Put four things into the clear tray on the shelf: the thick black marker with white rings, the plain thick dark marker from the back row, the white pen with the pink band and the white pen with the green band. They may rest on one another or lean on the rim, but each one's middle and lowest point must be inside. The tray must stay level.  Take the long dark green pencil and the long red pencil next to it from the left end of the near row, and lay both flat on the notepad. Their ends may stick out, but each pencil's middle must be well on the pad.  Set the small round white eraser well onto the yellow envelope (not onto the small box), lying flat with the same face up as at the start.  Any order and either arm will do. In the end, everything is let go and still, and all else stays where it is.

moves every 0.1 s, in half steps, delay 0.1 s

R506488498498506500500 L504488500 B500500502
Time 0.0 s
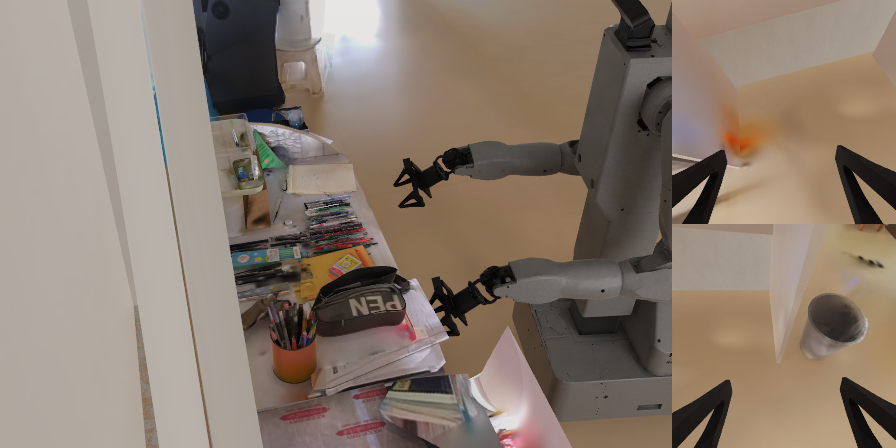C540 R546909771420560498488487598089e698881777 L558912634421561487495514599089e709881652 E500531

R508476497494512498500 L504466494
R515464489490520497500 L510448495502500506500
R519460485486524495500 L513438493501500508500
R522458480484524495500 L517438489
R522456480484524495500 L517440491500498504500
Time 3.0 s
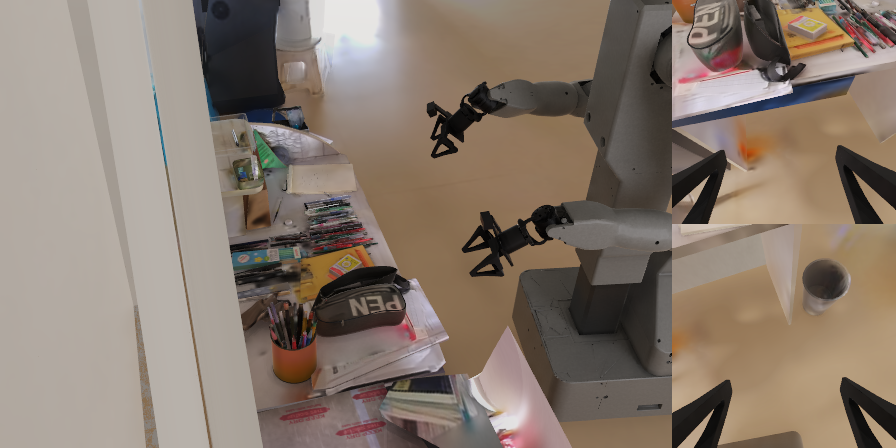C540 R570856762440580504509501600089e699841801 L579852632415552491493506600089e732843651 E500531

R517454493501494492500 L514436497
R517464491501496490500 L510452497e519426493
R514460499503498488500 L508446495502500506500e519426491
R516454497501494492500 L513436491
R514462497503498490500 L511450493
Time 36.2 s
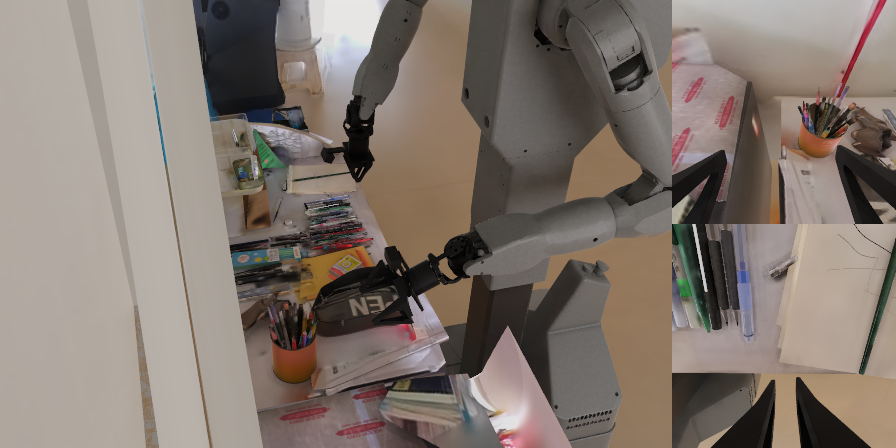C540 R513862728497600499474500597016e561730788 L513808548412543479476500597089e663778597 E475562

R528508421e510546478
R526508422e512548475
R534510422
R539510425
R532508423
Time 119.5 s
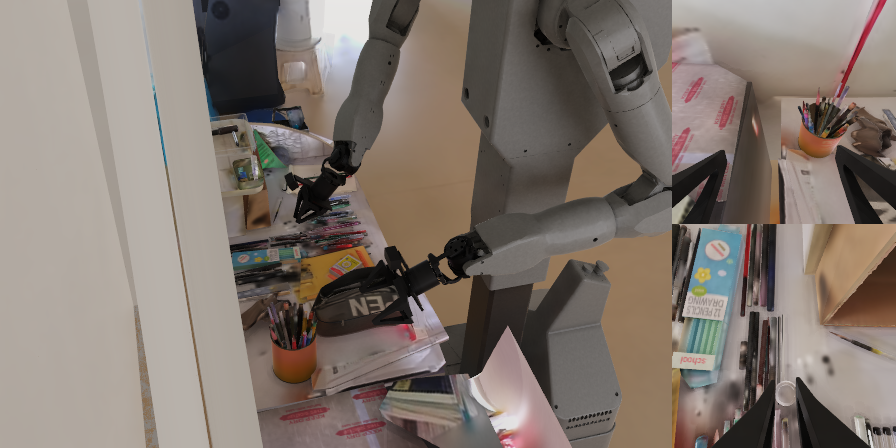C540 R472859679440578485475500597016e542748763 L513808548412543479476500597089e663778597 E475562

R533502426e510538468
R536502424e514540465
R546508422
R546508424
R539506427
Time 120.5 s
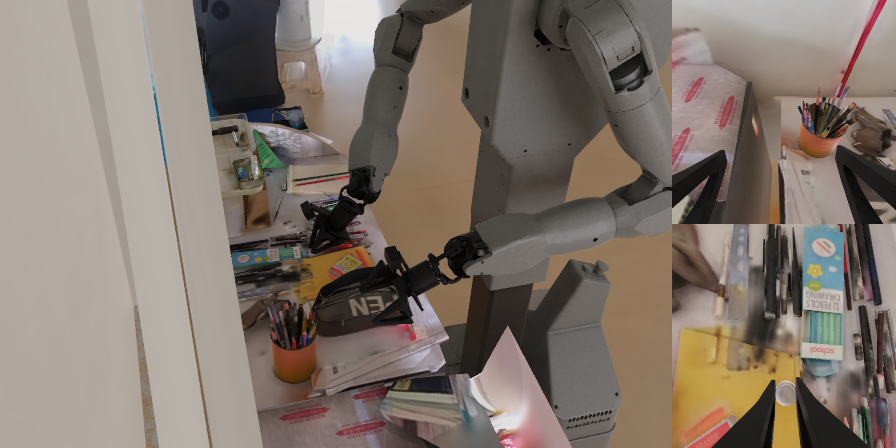C540 R483858648440578483475501597016e544761747 L513808548412543479476500597089e663778597 E475562

R511522486
R508514490
R508512488
R506516491
R506518491
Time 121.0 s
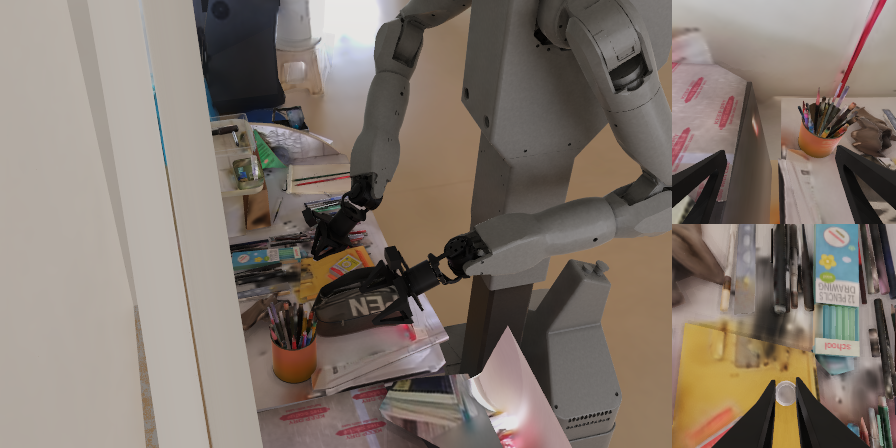C540 R484861646440578484475501597016e544764743 L513808548412543479476500597089e663778597 E475562

R508518488e518520486
R510518488e518520486
R515518493500500498514
R514514497500500498514
R506508501500500500509
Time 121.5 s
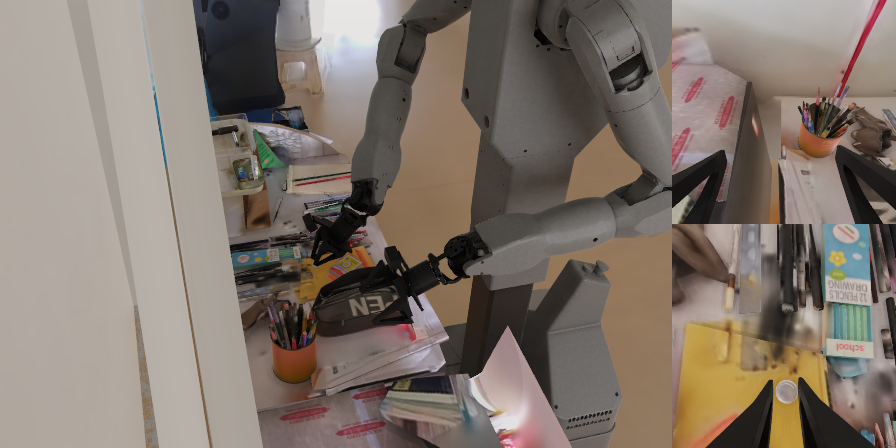C540 R484863643439578484475500597024e546766741 L513808548412543479476500597089e663778597 E475562

R505508503
R504508501
R507508503
R506506501
R504504499
hold
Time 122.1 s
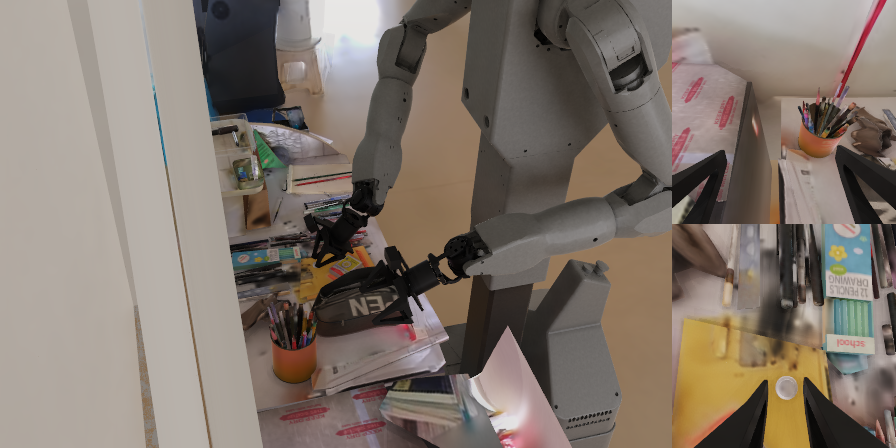C540 R485864644440578484475500597028e546766741 L513808548412543479476500597089e663778597 E475562

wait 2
R494478501500500498495
R490452502502500498495
R479458496505500485500
R459476498509500472500
R442484495510500468500e468496472
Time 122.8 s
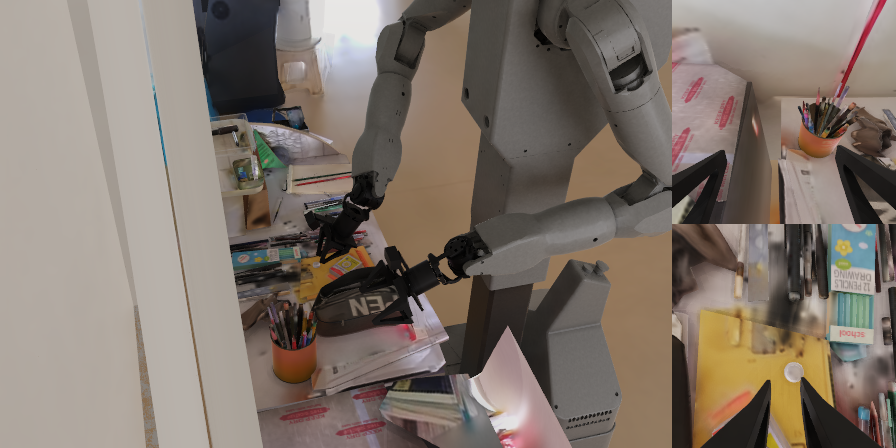C540 R487860643448584486474500597024e545764742 L513808548412543479476500597089e663778597 E475562

R441488489508500470500e466498462
R456498484508498468500
R465502486509498464500
R455496486510498466500
R448494486510498468500
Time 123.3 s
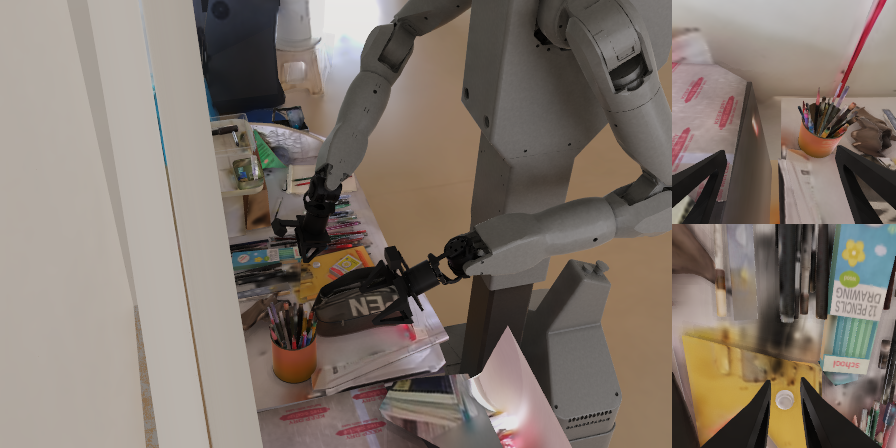C540 R477860642478597494473500596024e536763732 L513808548412543479476500597089e663778597 E475562

R446496484509500474500
R450502481506500480500
R462514485502500489500e456476449
R469518488e459474465
R468510494
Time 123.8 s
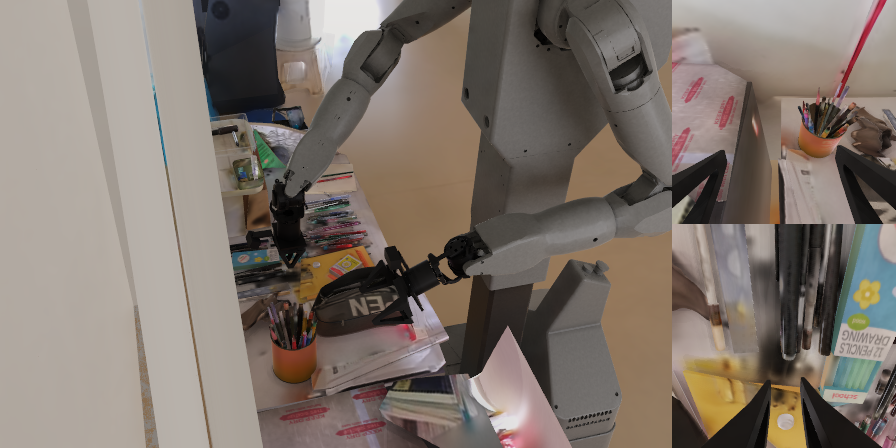C540 R469862639498600498473501596024e527760718 L513808548412543479476500597089e663778597 E475562

R465496497
R479500496
R483508497e477484486
R483510497e474480483
R475500495
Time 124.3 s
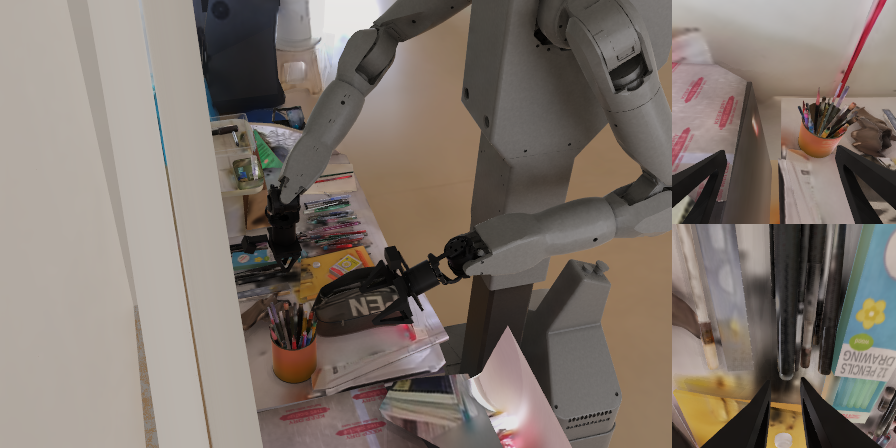C540 R466866639498600499473500596024e523757715 L513808548412543479476500597089e663778597 E475562

R468496492
R478502494
R489502496
R495500497e489492494
R496500499e489492498
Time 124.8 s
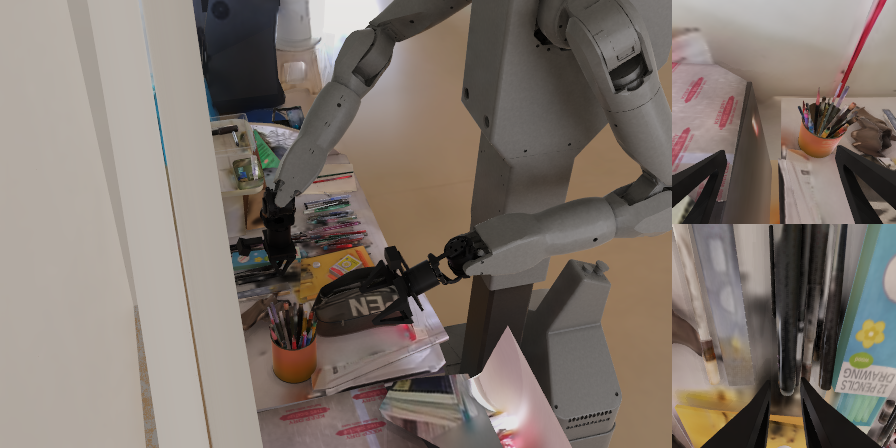C540 R462866638497600499473500596024e521756712 L513808548412543479476500597089e663778597 E475562

R490494500
R485494499
R488494500
R494498501
hold
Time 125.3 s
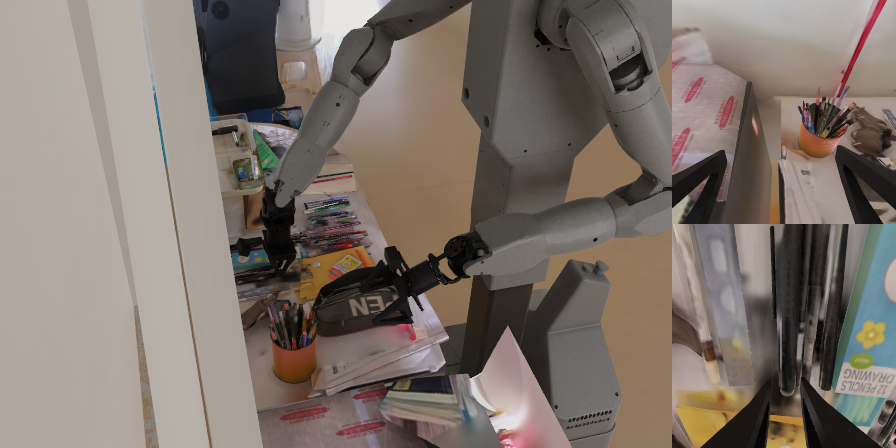C540 R462866638497600499473500596024e520755711 L513808548412543479476500597089e663778597 E475562

hold
hold
R500508498
R497514496
R497514496
R500512492
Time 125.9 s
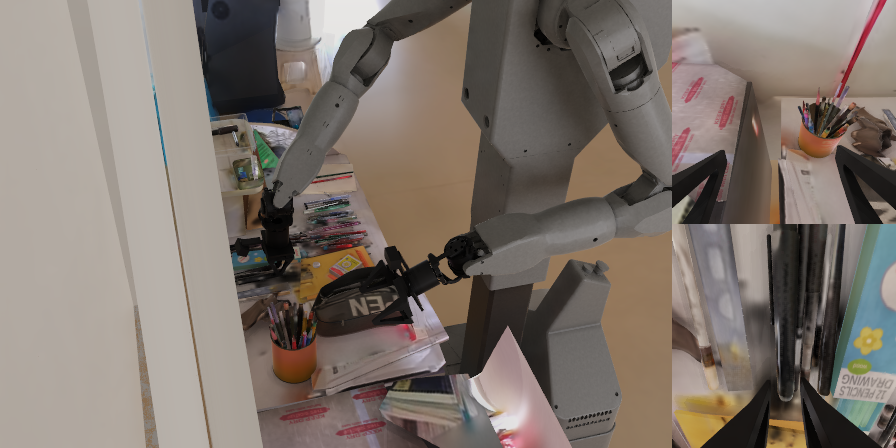C540 R461867638496600499474500597024e520755710 L513808548412543479476500597089e663778597 E475562

R502512489e493496483
R502514489e492496481
R496508489
R496504491
R501504496
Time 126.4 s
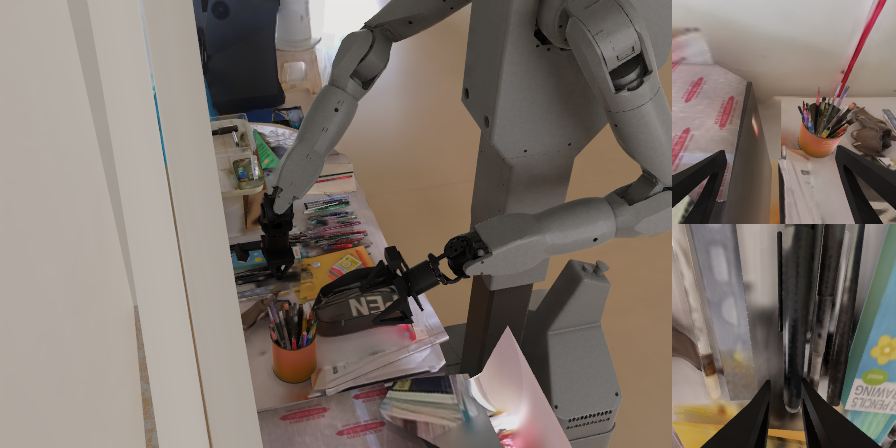C540 R461869636497600499473500596024e519754707 L513808548412543479476500597089e663778597 E475562

R502504498
R502504498
R502504498
R502504500
R502504500
R502504500
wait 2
R500506498
R497508496
R500506498502498500495
R500504498502498500495
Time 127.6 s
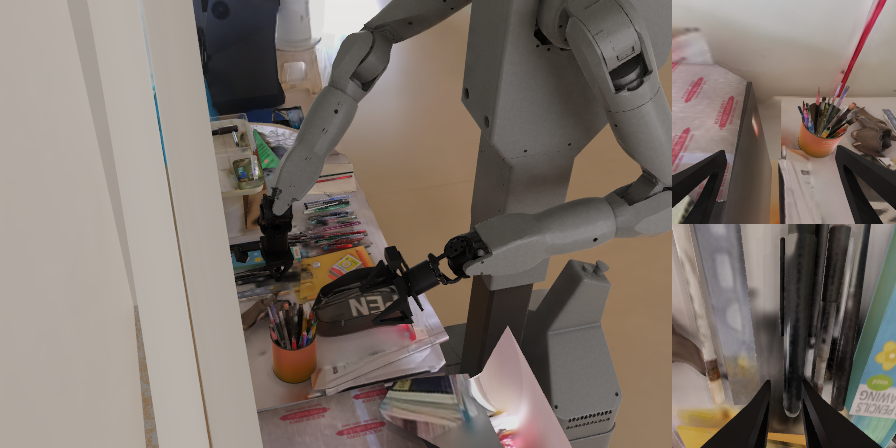C540 R460869635496600499474500596023e519754706 L513808548412543479476500597089e663778597 E475562

R502504500500498500495
R500504502500500500495
R501504504500500500495
R501502504502500500495
R500502502500500500495
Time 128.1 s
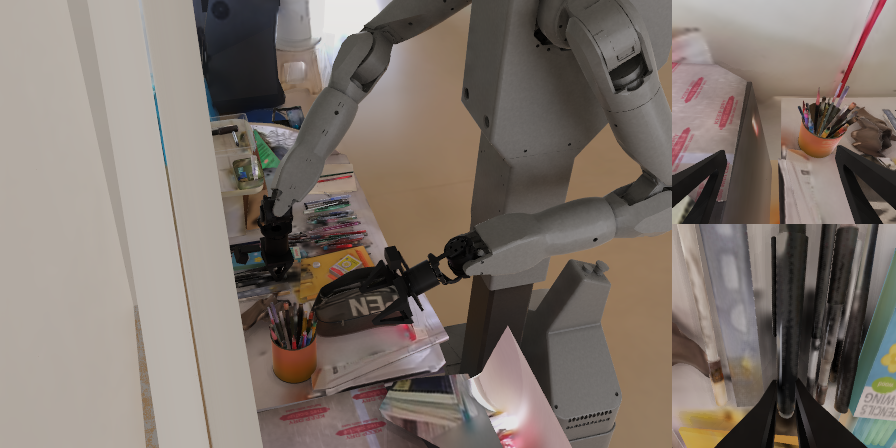C540 R460870635496600499473500596013e519754705 L513808548412543479476500597089e663778597 E475562

R500502502500500500495
R500504502500500500495
R500502500500500500495
R500502500500500500507
hold
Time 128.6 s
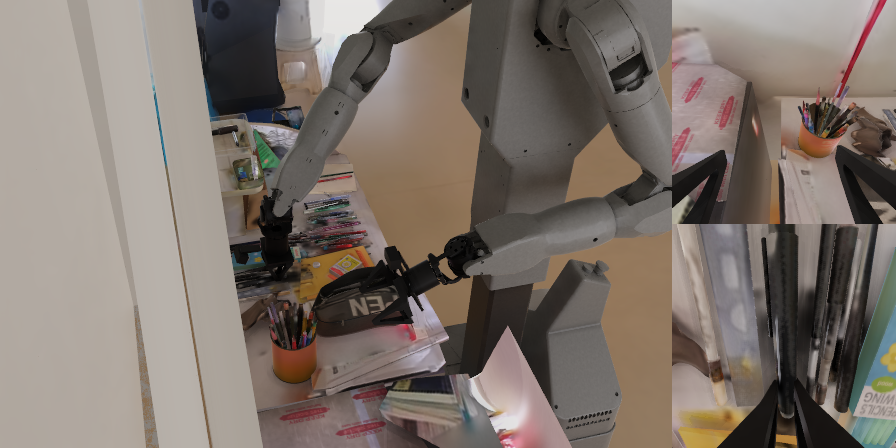C540 R460870635496600499473500596012e519754705 L513808548412543479476500597089e663778597 E475562

hold
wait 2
R500496500
R500488500
R500464500
R496442503
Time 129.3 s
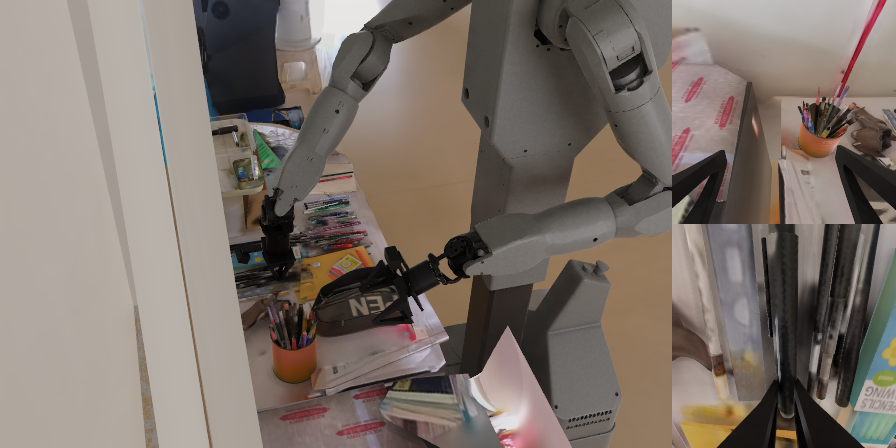C540 R462868635496600499472500596012e519754706 L513808548412543479476500597089e663778597 E475562

R488454502
R484478503
R493498505
hold
R500504502
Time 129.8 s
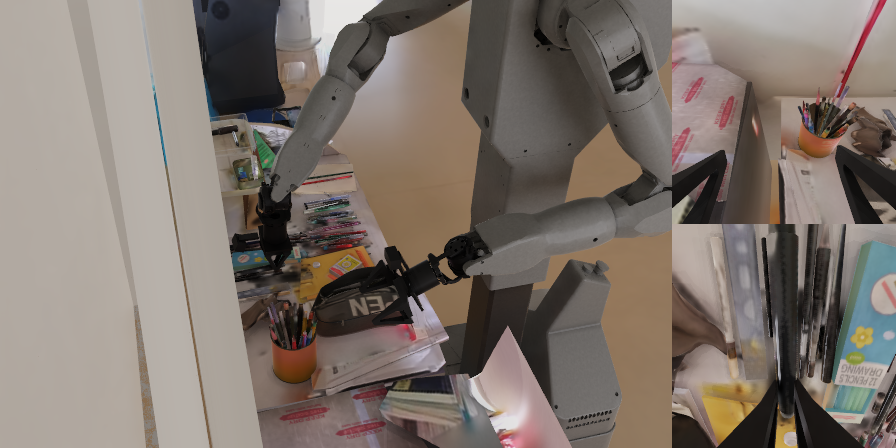C540 R460860635496600498473500596012e517751712 L513808548412543479476500597089e663778597 E475562

R502504500
R502504500
R502504502
R500504502
R500504500
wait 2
R496476511498500502500
R494448520499500504500
R486416535498502509500
R469394553498504513500
R464382556496504513500
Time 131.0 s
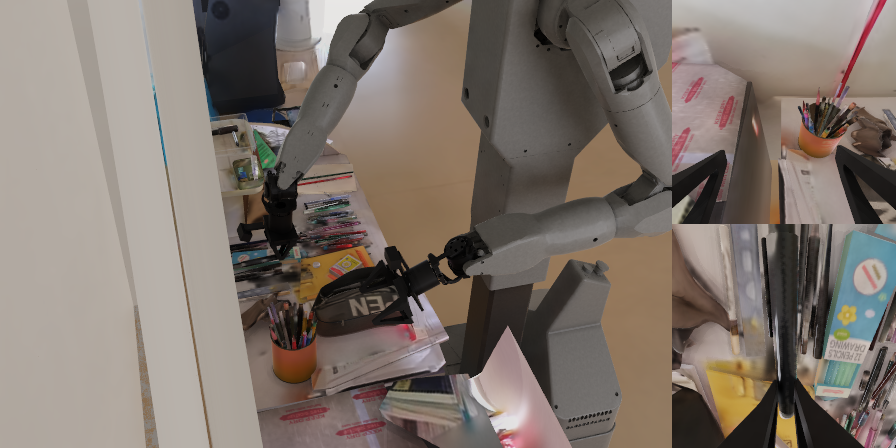C540 R462851638494600499472500596012e516748722 L513808548412543479476500597089e663778597 E475562

R466382553496504513500
R473384550496502513500
R477386549496502513500
R471396563496502511500
R464406578496504511500e500430584
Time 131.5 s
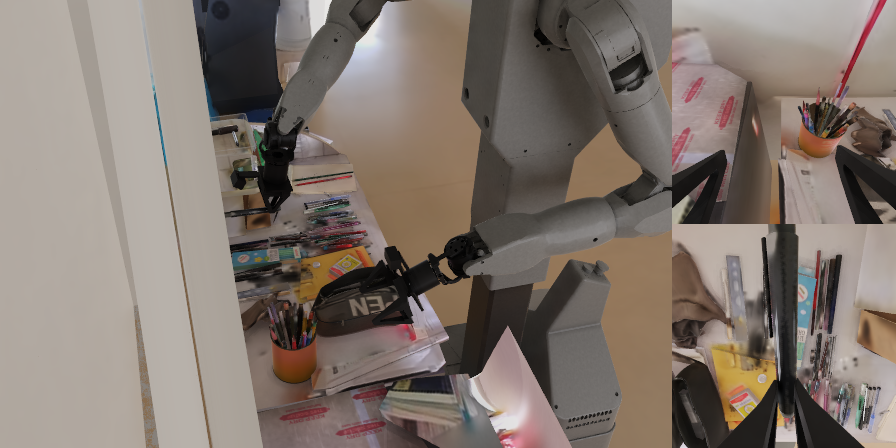C540 R457823650484599496473500596012e515736742 L513808548412543479476500597089e663778597 E475562

R464442586499504506500e501438569
R459468585
R464484578502502500500
R481494549
R479498551
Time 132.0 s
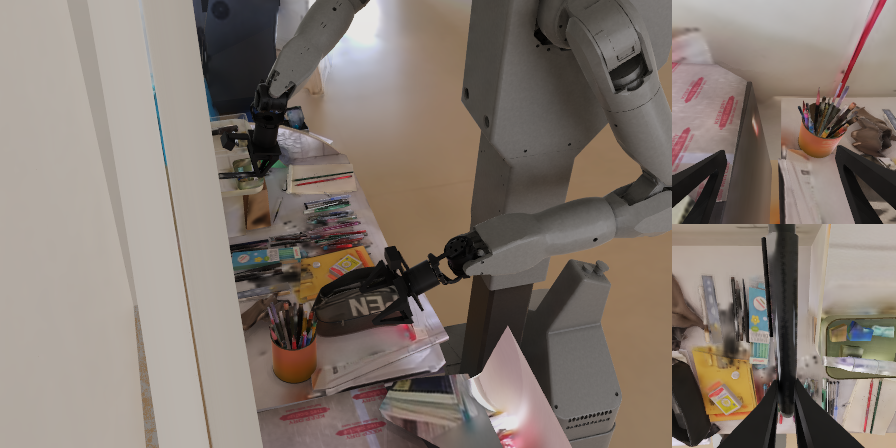C540 R450812668481598496475500597012e516725757 L513808548412543479476500597089e663778597 E475562

R477500559500502498500e503470528
R472500575e504466532
R466492566
R464488558
R471494561500500500500
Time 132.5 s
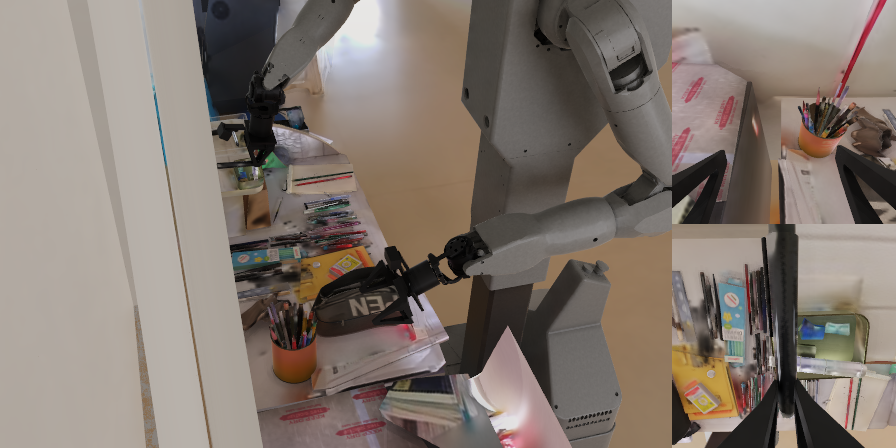C540 R446814682483599496476499597012e518720763 L513808548412543479476500597089e663778597 E475562

R473500570500500498500
R476498557
R473498562502504500500
R475498562
R471498571502502498500
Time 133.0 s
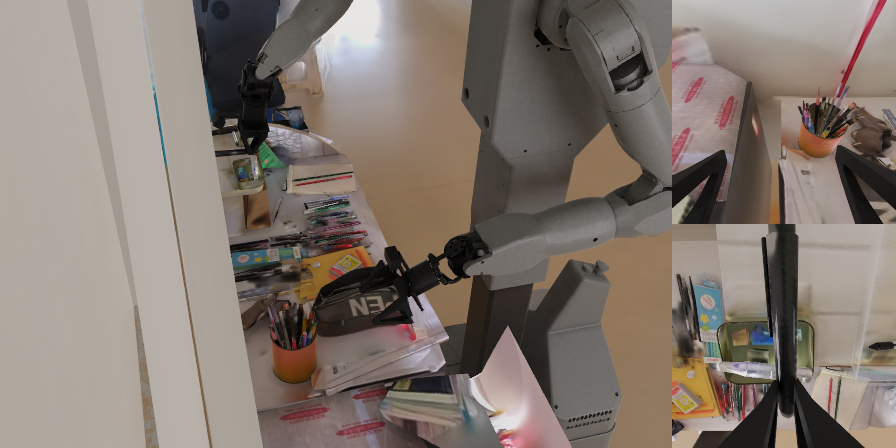C540 R442814695485599496476501597012e521717767 L513808548412543479476500597089e663778597 E475562

R476498556
R475498560
R475498562500500498500
R474500574
R475498558
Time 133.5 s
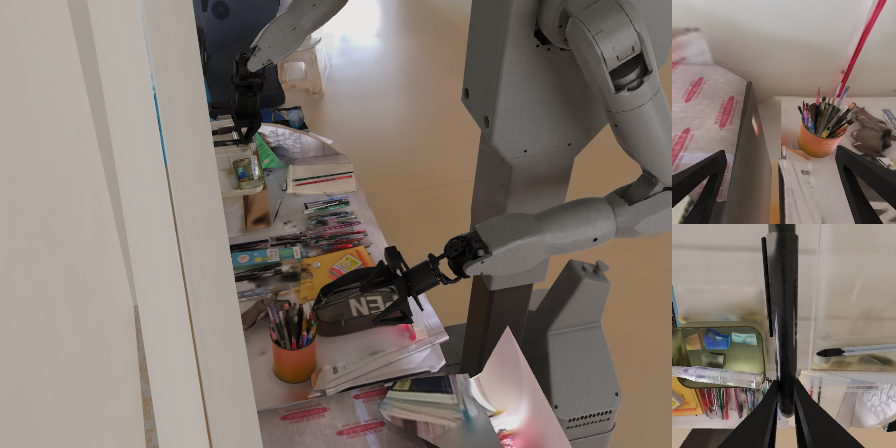C540 R437815709487599496476501597012e522716770 L513808548412543479476500597089e663778597 E475562

R477496559502504500500
R477500561
R471500571
R478498553502502500500
R480500555
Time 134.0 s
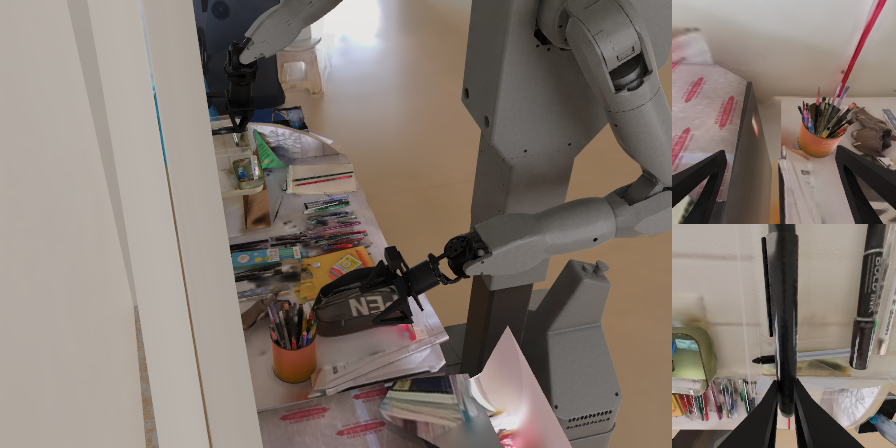C540 R432815724488599497477501597012e524714772 L513808548412543479476500597089e663778597 E475562

R480504547500502498500
R479506549
R486502531
R490508514
R493516505
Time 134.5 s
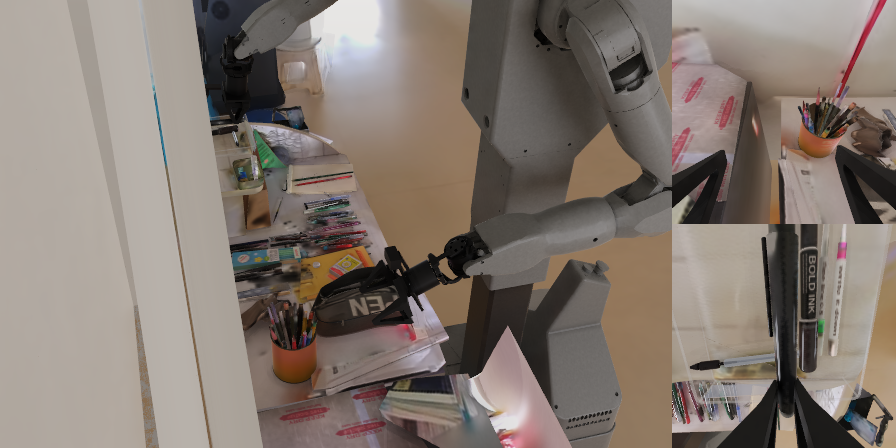C540 R429817735489599498478500598012e524714773 L513808548412543479476500597089e663778597 E475562

R491522508
R493514505
R496512501
R500514500
R500518500
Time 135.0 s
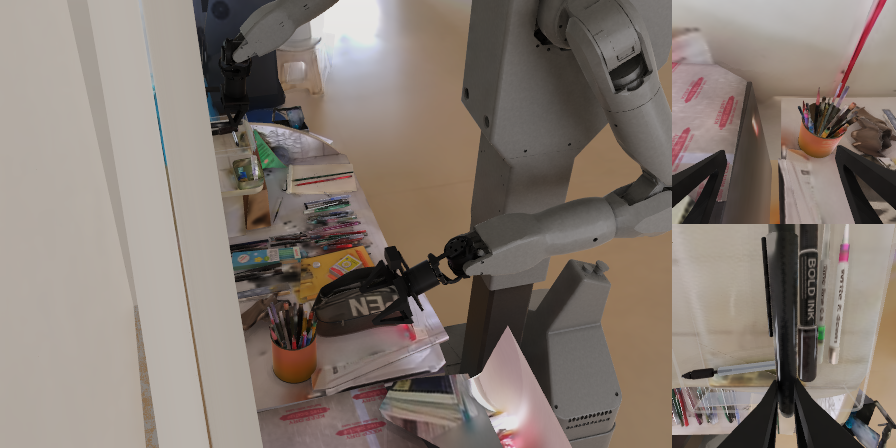C540 R428819736489599497478500598012e523715771 L513808548412543479476500597089e663778597 E475562

R500520500
R498520500
R498514498
R498506498500500500514
R498502500500500500510
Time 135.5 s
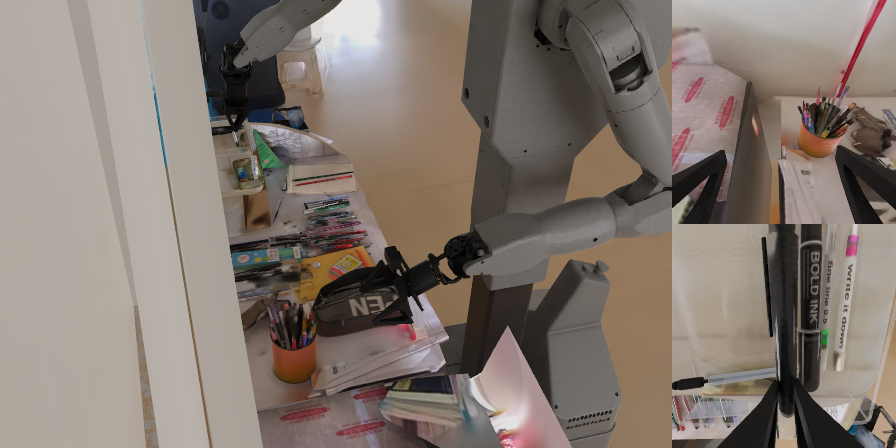C540 R428823736490599497478500598014e522716770 L513808548412543479476500597089e663778597 E475562

R498502500500500500505
hold
hold
hold
hold
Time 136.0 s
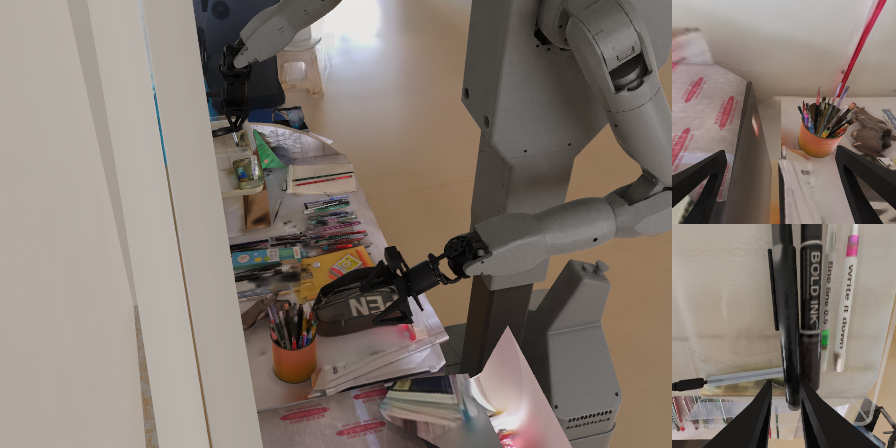C540 R428823736490599497478500598022e523716771 L513808548412543479476500597089e663778597 E475562

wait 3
R500482500500498502500
R500462498499498504500
R513438502498496511500
R523424516497498517500
R546430526494500522500
R563446533494502522500
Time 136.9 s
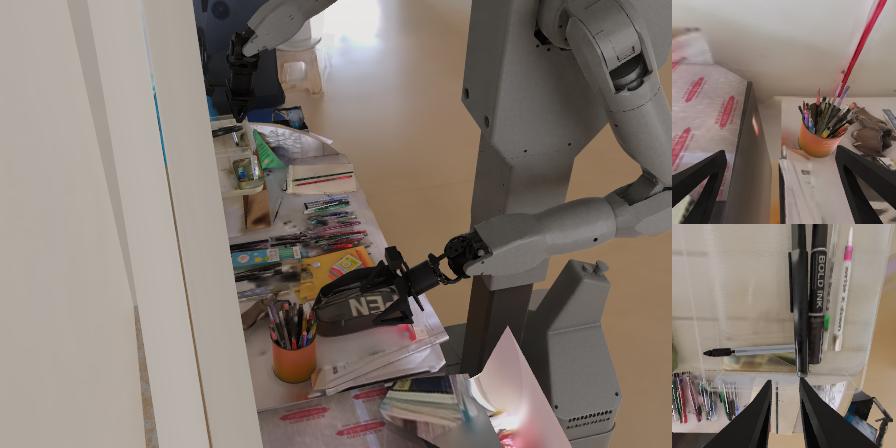C540 R431812734482598495474500597022e529711778 L513808548412543478476500597089e663778597 E475562

R565464530495502517500
R560476525496502513500
R536488518500502508500
R513498506
hold
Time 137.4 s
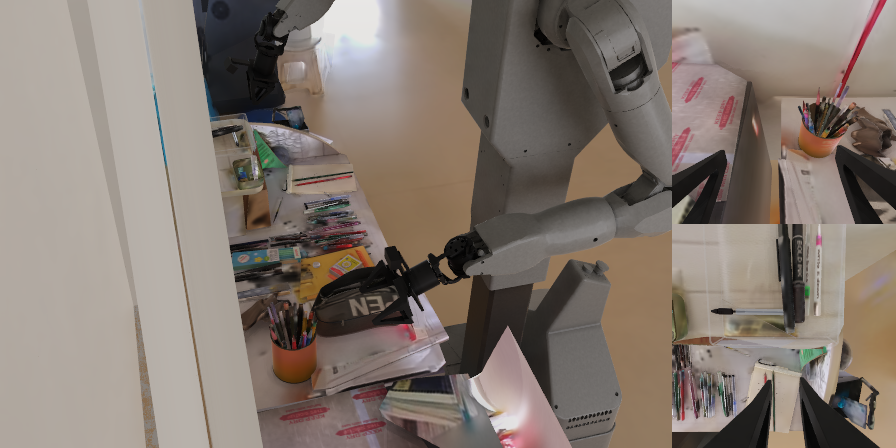C540 R442804740469595493476499597022e543703791 L513808548412543479476500597089e663778597 E475562

R501502496
hold
hold
hold
hold
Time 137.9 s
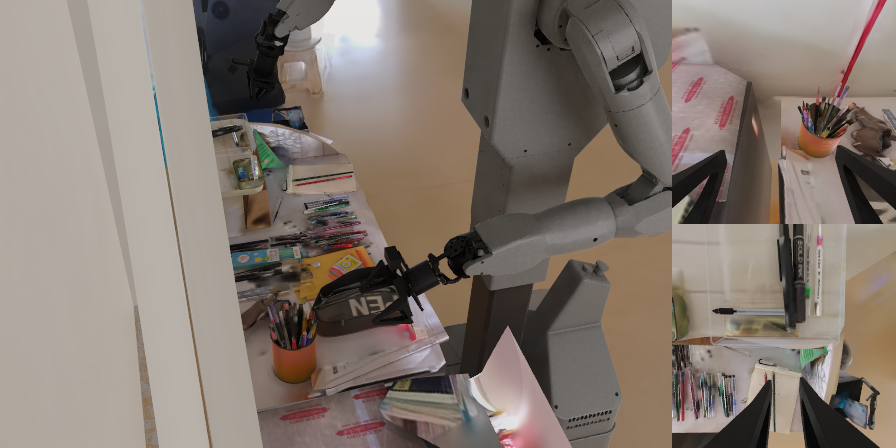C540 R442804739469595493476499597022e543703791 L513808548412543479476500597089e663778597 E475562

hold
hold
hold
hold
hold
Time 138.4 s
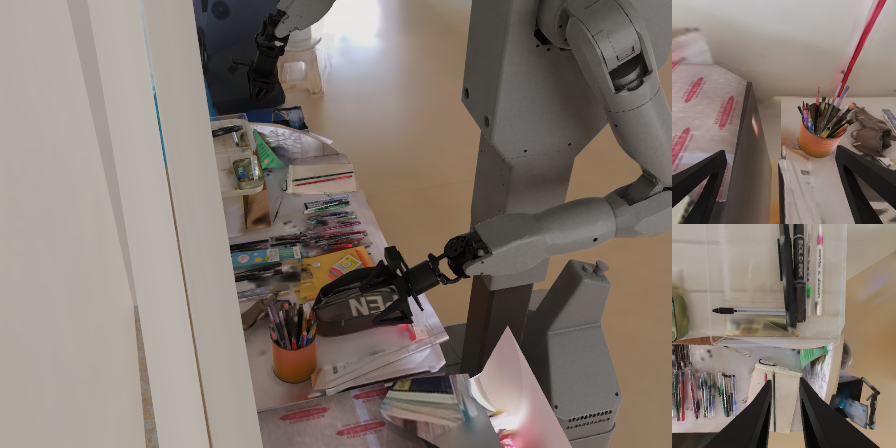C540 R442804739469595493476499597022e543703791 L513808548412543479476500597089e663778597 E475562

hold
hold
hold
hold
hold
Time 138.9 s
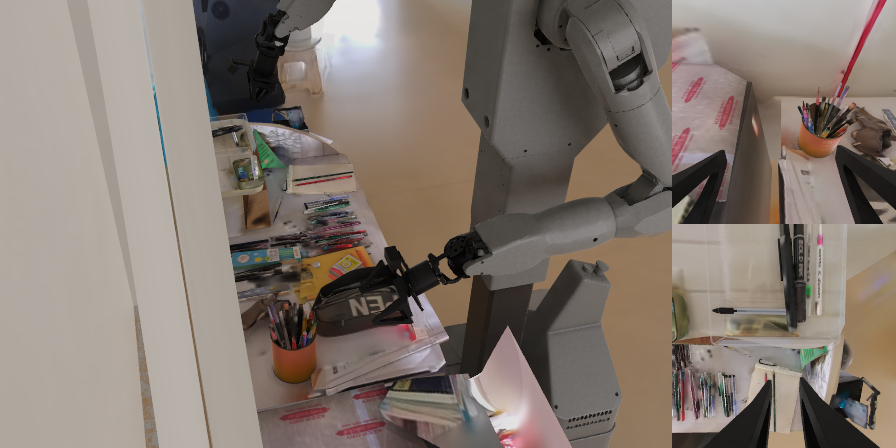C540 R442804739469595493476499597022e543703791 L513808548412543479476500597089e663778597 E475562

done
